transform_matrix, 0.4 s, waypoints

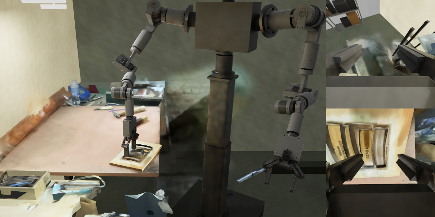R 551 -330 60, 5 1 -100, 98 20 5, 74. L 696 486 220, 74 0 -67, 2 -100 2, 74. Base. Head -17 60. Camera 1672 606 852, -79 -50 -34, -54 84 0
right matrix: -0.200 0.979 0.049 0.551 0.980 0.200 0.006 -0.330 -0.003 0.049 -0.999 0.060; gripper: 0.074
left matrix: 0.673 0.023 0.739 0.696 0.029 -1.000 0.004 0.486 0.739 0.019 -0.674 0.220; gripper: 0.074
base: 0.000 0.000 0.000
head: -0.301 1.049

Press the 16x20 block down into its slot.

right matrix: -0.201 0.980 -0.003 0.551 0.980 0.201 -0.010 -0.330 -0.009 -0.005 -1.000 0.103
left matrix: 0.674 0.025 0.738 0.695 0.031 -1.000 0.006 0.486 0.738 0.018 -0.675 0.220
base: 0.000 0.000 0.020
